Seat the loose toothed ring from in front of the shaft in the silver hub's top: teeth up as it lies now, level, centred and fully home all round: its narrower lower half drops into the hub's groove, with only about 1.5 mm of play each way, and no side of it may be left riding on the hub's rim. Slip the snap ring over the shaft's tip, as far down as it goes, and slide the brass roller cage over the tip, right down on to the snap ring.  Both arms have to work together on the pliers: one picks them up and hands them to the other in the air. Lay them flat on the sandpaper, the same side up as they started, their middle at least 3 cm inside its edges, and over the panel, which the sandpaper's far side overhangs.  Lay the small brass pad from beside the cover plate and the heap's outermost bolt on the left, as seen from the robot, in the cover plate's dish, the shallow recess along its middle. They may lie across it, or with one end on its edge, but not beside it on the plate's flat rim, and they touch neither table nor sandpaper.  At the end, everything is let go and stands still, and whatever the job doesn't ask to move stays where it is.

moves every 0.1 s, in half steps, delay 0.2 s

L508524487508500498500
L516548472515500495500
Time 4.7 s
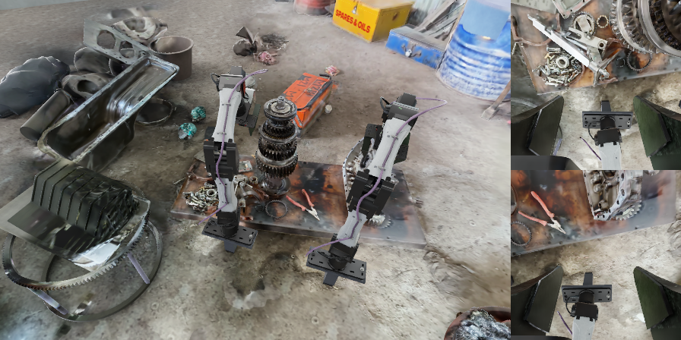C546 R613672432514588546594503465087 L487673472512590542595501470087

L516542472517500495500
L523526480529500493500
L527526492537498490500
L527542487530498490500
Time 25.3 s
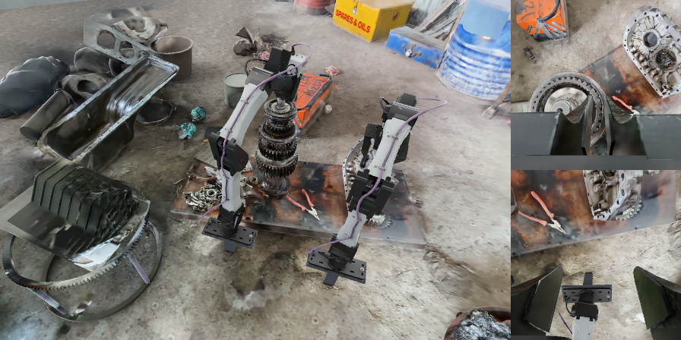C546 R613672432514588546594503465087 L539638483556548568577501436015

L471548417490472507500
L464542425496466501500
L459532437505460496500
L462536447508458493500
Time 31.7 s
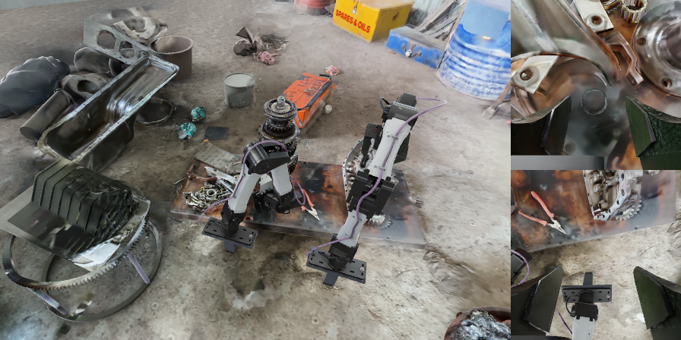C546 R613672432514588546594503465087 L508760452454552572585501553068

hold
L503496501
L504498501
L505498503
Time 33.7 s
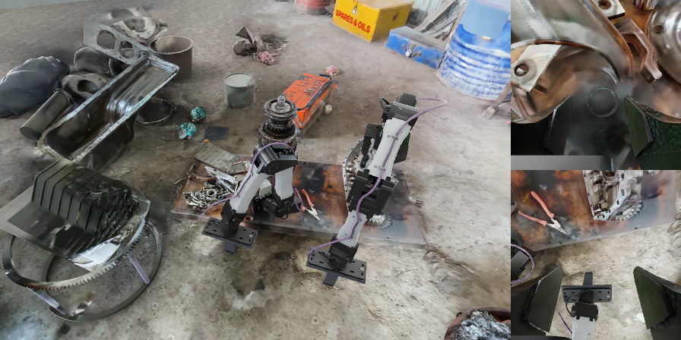C546 R613672432514588546594503465087 L506768451452551571585505553064

L509514501504500492500
L509512501505500494500
L506512500
L506512500
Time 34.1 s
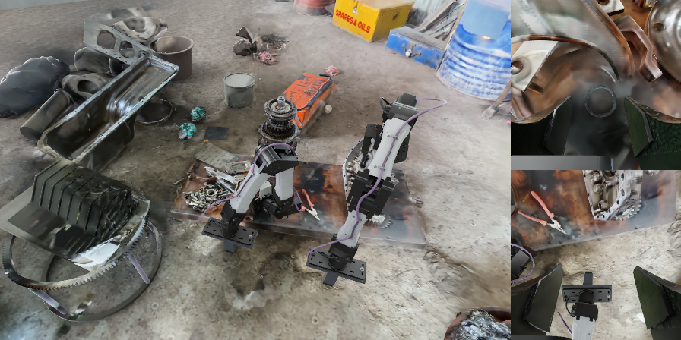C546 R613672432514588546594503465087 L507769451453552571585505553064

L506510500
L509504501
L506504500
L506504500
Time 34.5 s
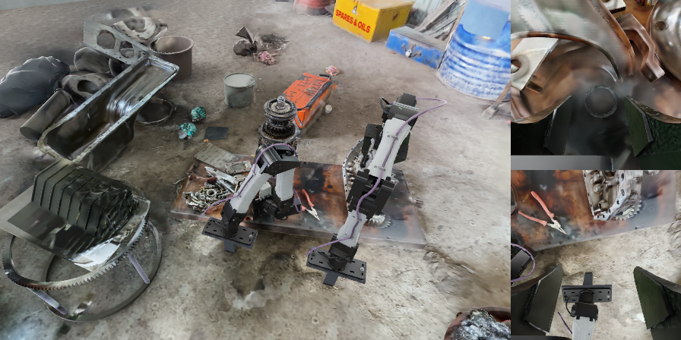C546 R613672432514588546594503465087 L507769451453551572585503553064

L506504500
L504504501
L504504501
L504504501
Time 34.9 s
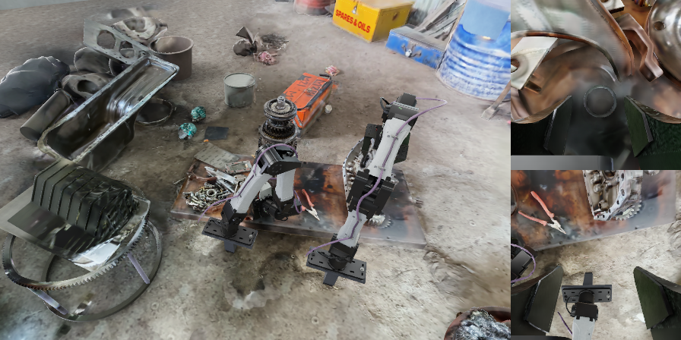C546 R613672432514588546594503465087 L507769451453550573585503553064

L504504501
L504504501
L504504499
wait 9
L502502499497500497466
L502502499497500497466
L501502497497498497478
L501502497497498497490
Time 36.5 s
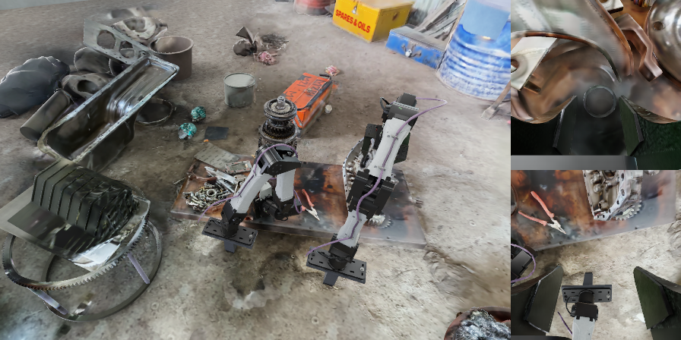C546 R613672432514588546594503465087 L507769451453550573585503552040

L501502497497498497490
L501502497497498499490
hold
hold
hold
hold
hold
L504502499
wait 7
L504466499
L504432499499500496490
L504386499499508498490
L489352499502518512490
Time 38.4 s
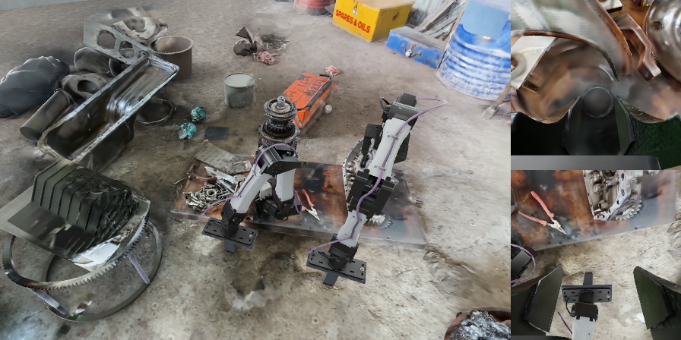C546 R613672432514588546594503465087 L510768451456555571584498554040

L467340494503526529490
L450342489501532542490
L448346489501536548490
L453342496503538547490
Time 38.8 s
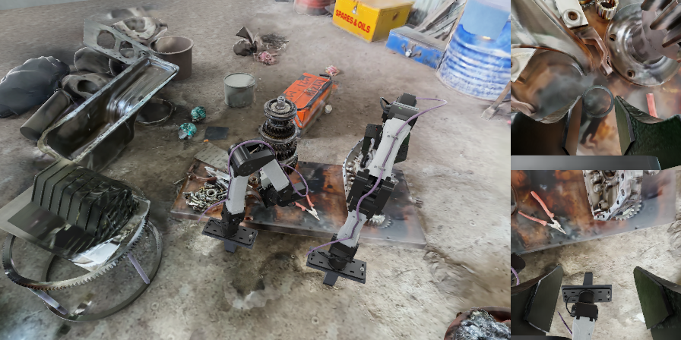C546 R613672432514588546594503465087 L517747452469559575586484548040

L461338502506538544490
L460338506508538544490
L461342508508538544490
L459344511508536544490
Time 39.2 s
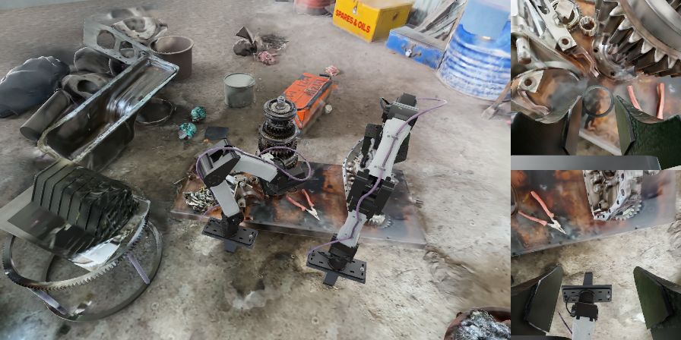C546 R613672432514588546594503465087 L518721452483557581594484531040

L460348513508534544490
L459350515507532542490
L461352515506530540490
L462352512507530536490
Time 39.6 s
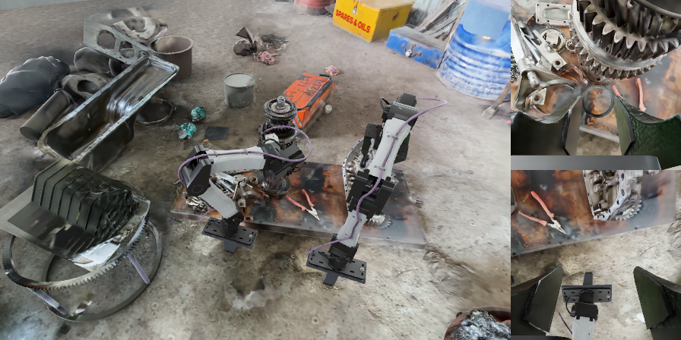C546 R613672432514588546594503465087 L520697454496554584598487513040

L463354510506530534490
L463356508506530532490
L466360511506530532490
L472368517506530532490
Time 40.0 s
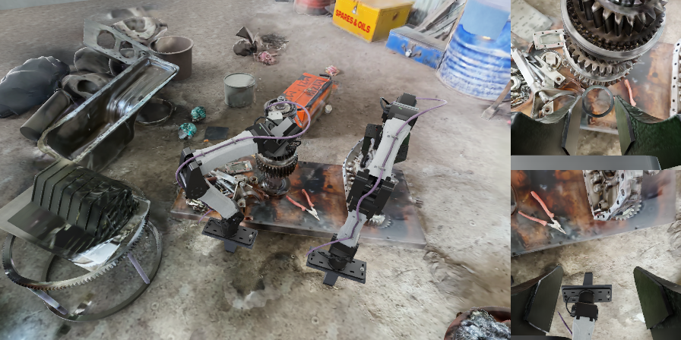C546 R613672432514588546594503465087 L521675456508552585599488499040

L479380528505532534490
L484386536504532532490
L492396553503534530490
L498408566503536529490
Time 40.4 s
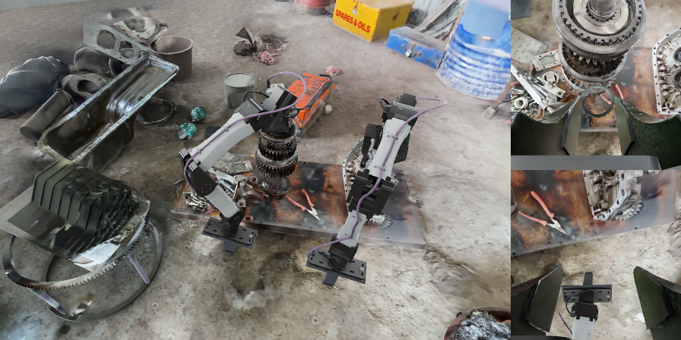C546 R613672432514588546594503465087 L522649463521549585598490482040

L502442573500536527490
L507468569500534525490
L508488558498532526490
L503496537498524521490
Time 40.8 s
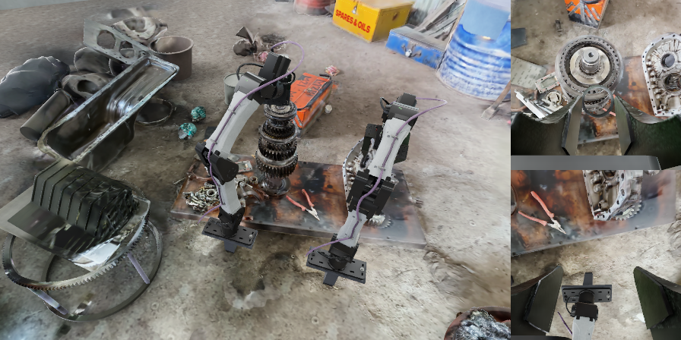C546 R613672432514588546594503465087 L525636477531549582595493468040

L497506530500520519490
L490518526499514517490
L488514533503510516490
L490512535504508513490
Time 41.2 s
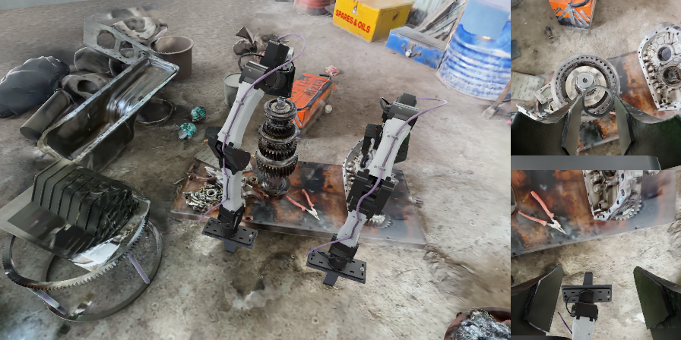C546 R613672432514588546594503465087 L528637483538552576591495458040

L492506534506506513490
L491498532509504510490
L489494533509502510490
L489492531511502509490
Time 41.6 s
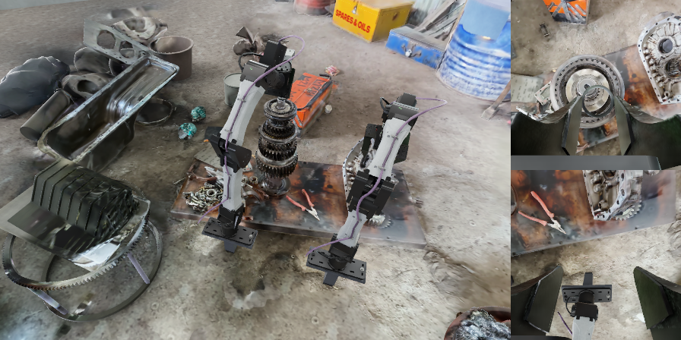C546 R613672432514588546594503465087 L529640486541555573589495454040

L488492533511502509490
L487496531511500509490
L488492529511500509490
L487490525511498509490
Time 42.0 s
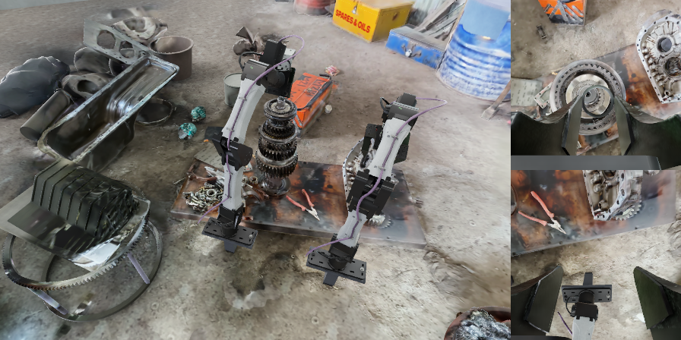C546 R613672432514588546594503465087 L529641488543555572587495452040

L486488523513496508490
L483490518511496509490
L482490516511494509490
L482490516511494509490
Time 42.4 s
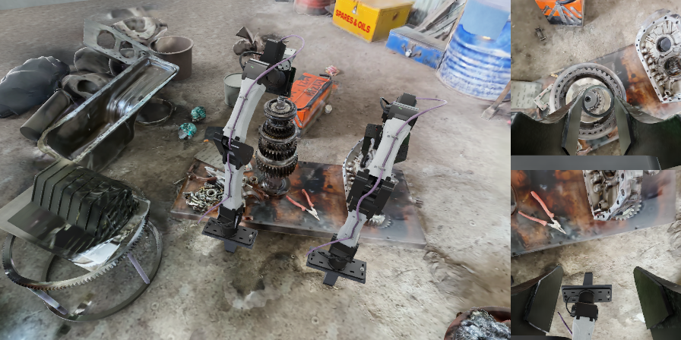C546 R613672432514588546594503465087 L530641489544555571587495450040

L482490516511494507490
L484490516508494506490
L487492512508494504490
L492494507505496503490
